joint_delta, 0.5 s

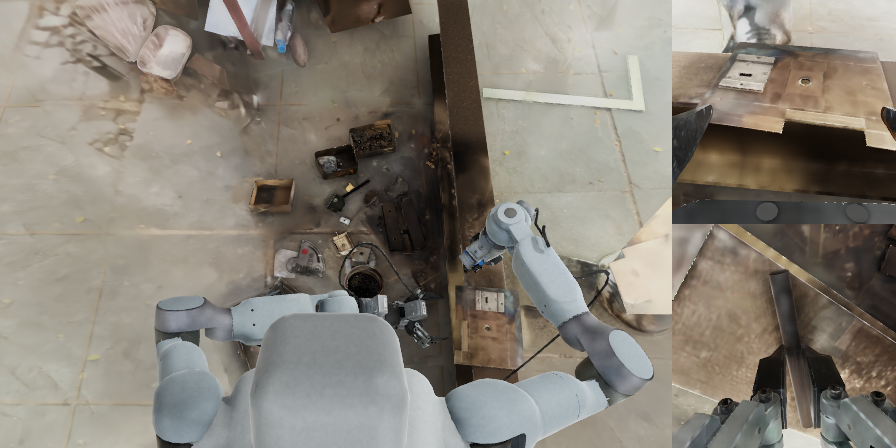R joints -25 32 -20 86 -32 14 -76, 477 -390 16, 12 -3 -99, 81 58 8, 12. L joints 21 -68 61 -94 -39 6 7, 295 -277 71, 6 -93 -36, -100 -7 0, 101. Camera -41 -15 1315, 43 2 -90, 1 -100 -1

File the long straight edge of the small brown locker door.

R502502498496500497499515
